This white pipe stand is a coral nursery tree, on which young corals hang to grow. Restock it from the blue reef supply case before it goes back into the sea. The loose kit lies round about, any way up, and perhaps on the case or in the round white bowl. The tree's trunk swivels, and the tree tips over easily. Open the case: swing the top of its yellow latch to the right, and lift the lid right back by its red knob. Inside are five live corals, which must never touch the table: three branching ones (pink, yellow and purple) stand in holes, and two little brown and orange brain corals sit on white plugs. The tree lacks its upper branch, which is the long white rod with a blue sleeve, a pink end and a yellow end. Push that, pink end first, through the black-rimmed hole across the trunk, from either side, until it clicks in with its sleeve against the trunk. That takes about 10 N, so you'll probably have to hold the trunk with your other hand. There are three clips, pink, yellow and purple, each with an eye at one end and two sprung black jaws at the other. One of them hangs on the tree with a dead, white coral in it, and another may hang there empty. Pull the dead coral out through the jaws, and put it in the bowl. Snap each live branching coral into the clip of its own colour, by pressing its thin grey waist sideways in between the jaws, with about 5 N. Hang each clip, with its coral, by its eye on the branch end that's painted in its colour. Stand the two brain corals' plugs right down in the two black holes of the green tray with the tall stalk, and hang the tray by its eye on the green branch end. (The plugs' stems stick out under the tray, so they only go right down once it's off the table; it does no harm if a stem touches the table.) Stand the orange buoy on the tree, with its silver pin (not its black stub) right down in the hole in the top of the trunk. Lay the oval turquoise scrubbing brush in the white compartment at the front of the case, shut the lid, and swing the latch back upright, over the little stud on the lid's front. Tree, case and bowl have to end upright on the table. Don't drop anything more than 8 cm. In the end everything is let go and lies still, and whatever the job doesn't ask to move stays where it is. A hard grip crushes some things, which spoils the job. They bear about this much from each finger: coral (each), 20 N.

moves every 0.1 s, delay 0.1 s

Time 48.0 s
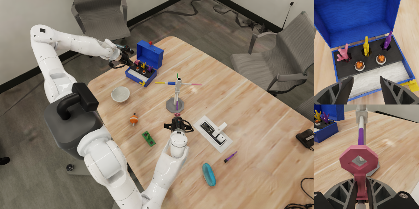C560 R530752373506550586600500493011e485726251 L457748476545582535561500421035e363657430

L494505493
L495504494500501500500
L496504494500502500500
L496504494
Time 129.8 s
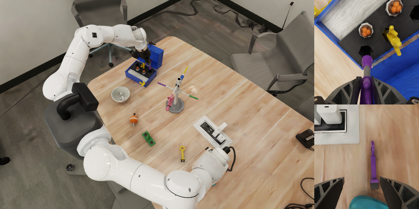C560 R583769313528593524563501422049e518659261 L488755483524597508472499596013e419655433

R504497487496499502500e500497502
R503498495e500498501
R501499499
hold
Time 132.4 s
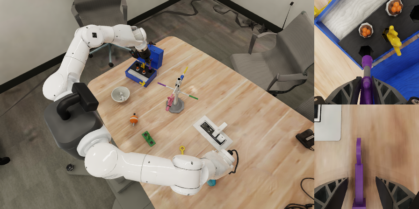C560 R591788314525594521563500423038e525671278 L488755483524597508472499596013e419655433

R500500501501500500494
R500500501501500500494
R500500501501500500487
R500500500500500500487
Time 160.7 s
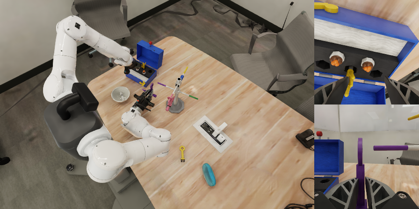C560 R493755427552494585585500448010e503716322 L462761482517587547406500533046e403645433

R507499508e501506491 L502513507500498500495
R506499506500499500500e500508489 L503509506
R507502505499499500500 L503509505
R508500509499497500500 L503510506
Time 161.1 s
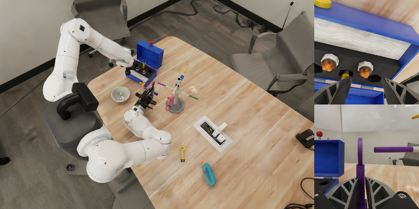C560 R495755430550495587587501450010e504717320 L462766484516587548405500531040e406649434

R510499510 L503512507500499500500
R509498507500499500500 L502510505
R504499504 L503510505
R502499501 L503511506
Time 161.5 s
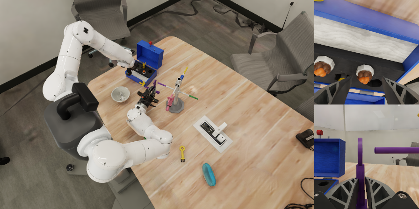C560 R498755433547495588588500453010e504716320 L463771487515586548405500530040e409653435

L503510505
L503508504
L503508504
L502505502500499500494
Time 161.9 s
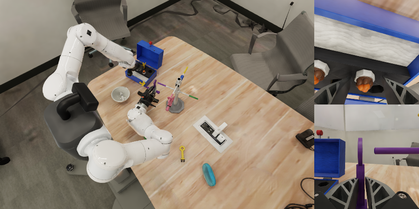C560 R498755433547495588588500453010e504716320 L464775489515586548405500530040e411656436

L501501500500499500494
L501499500500500500489
L500500500500500500492
hold
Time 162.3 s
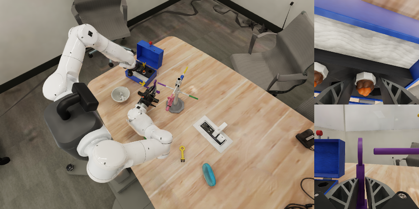C560 R498755433547495588588500453010e505716320 L464775489515587548405500530028e412656436

hold
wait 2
L500500500500500500494
L500500500500500500494
L500500500500500500493
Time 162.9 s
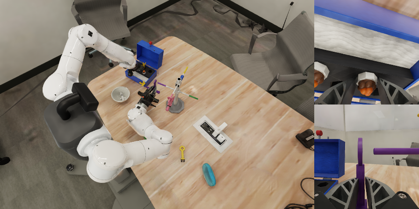C560 R498755433547495588588500453010e505716320 L464775489515587548405500530026e412656436

L500500500500500500494
L500500500500500500494
L500495500500500500504
L500491500
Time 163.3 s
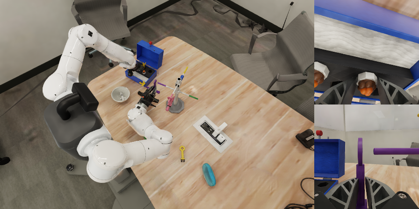C560 R498755433547495588588500453010e505716320 L464775489515587548405500530026e411656436

L500489501
L499494500
L499495500
L499494500
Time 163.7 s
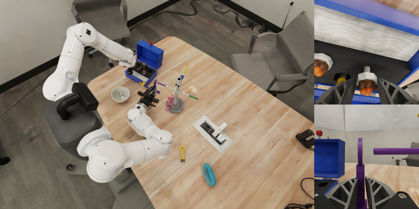C560 R498755433547495588588500453010e505716320 L465772489515586548405500530026e410654435

L499492500
L499493500
Re499504497 L499494500
Re499504497 L499495499
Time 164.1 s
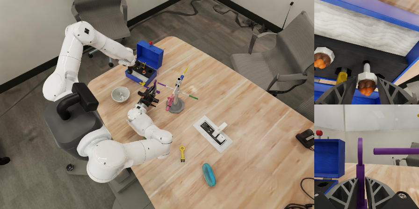C560 R498754433547495588588500453010e505716320 L465769490515586548405500530026e409652435

L500495499
L500496499
L499496500
L499496500
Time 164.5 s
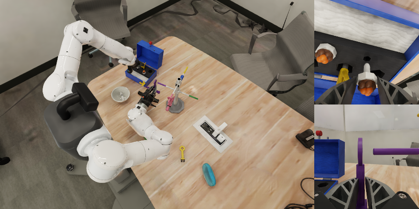C560 R498755433547495588588500453010e504717319 L465767489515586548405500530026e409651435

L499496500
L500496499
L499496499
L499496500
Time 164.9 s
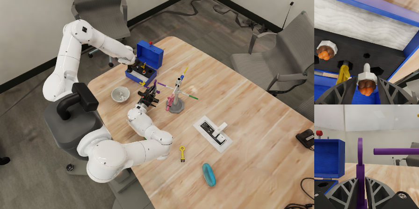C560 R498755433547495588588500453010e504717319 L465765489515586548405500530026e408650434

L499496500
L499496500
L500497499
hold
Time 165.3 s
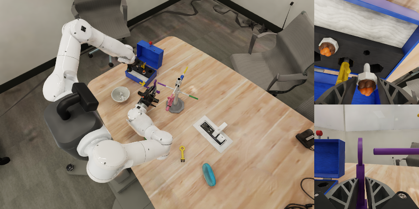C560 R498755433547495588588500453010e504717319 L465763490515586548405500530026e407649434

hold
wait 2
R505500500501501499500
R509500500
R510500500
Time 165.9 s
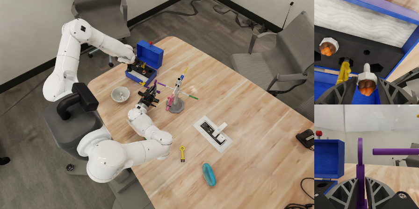C560 R499755433547494588588500452010e504717319 L465763489515586548405500530026e407649434

R508500498
R508499497
R507499497
R506499498
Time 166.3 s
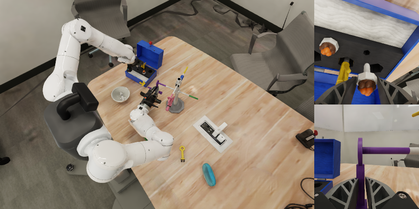C560 R502755432548494588588499452010e505717318 L465763489515586548405500530026e407649434

R506499498
R505499498
R504499498
R503499498
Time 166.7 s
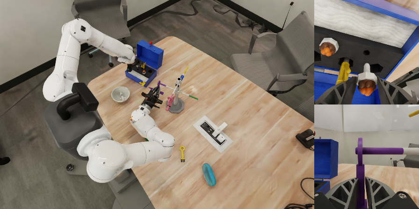C560 R504755431548494588588500452010e506716317 L465763489515586548405500530026e407649434

R504499498
R504499499
R504499499
R504499498
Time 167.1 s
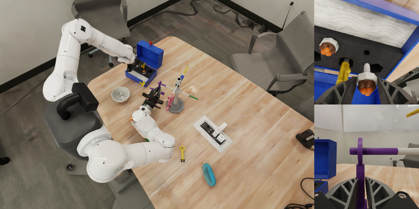C560 R506755430548494588588500452010e507716316 L465763489515586548405500530026e407649434

R504499498
R504500498
R503500498
R504500498
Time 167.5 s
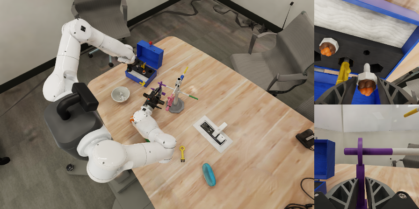C560 R507755429548494588588500452010e508715315 L465763489515586548405500530026e407649434

R503499499
R502499499
hold
hold
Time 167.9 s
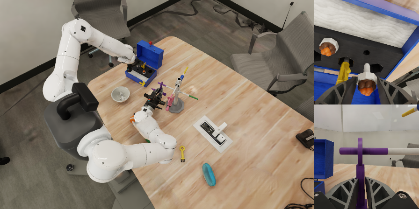C560 R508755429548494588588500452010e508715314 L465763489515586548405500530026e407649434

hold
R500500500500501500500
R500502500
R499502501500501500523
R500502500500501500523
R500501500500500500515
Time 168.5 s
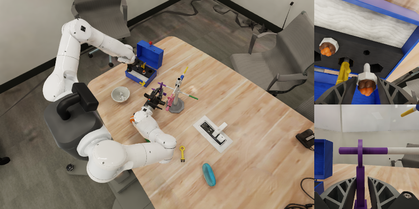C560 R508755429549494587587500451030e508715315 L465763489515586548405500530026e407649434

hold
hold
hold
hold
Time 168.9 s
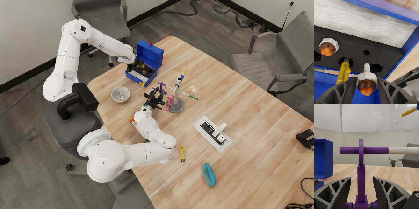C560 R508755429549494587587500451031e508715314 L465763489515586548405500530026e407649434

R497501495
R494501489
R492502486
R495501492
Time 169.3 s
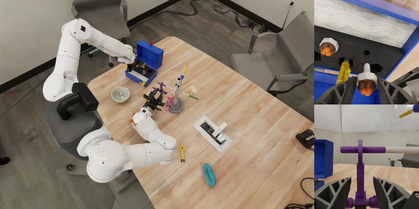C560 R507755426549494587587500451031e508715313 L465763489515586548405500530026e407649434

R495501492
R494500489
R492502486
R492501487
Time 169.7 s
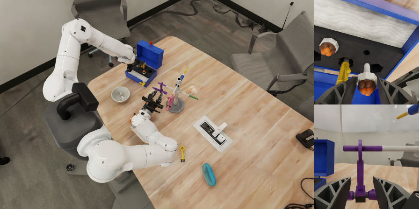C560 R505755423549494587587500451031e509716311 L465763489515586548405500530026e407649434

R493501488
R493501489
R495501492e498507489
R499483488495501500500e509495481
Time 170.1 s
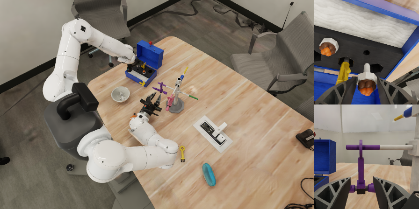C560 R502755418549494587587500451031e510715308 L465763489515586548405500530026e407649434

R503465483491502501500
R501469491496500501500
R498487499
hold
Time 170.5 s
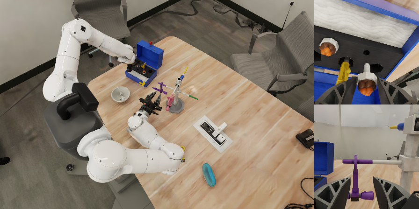C560 R503747414550501587587496450031e516710301 L465763489515586548405500530026e407649434

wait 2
R504479493493500500494
R510458485487501501494
R514445483486500502487
R514450481484498502487
